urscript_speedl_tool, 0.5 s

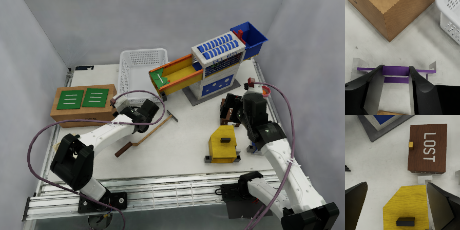R 241 716 445, -6 54 84, 98 20 -5, 84. L -225 809 460, -63 50 60, 67 -5 74, 34. Camera 932, -1 86 51, 100 1 0

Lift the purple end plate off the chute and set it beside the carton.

speedl(in_tool([0.000, 0.000, 0.000, 0.00, 0.00, 0.00]), a=5) # right
rq_move(0) # right
speedl(in_tool([-0.025, 0.000, 0.011, -0.01, 0.00, 0.01]), a=5) # left
rq_move(183) # left
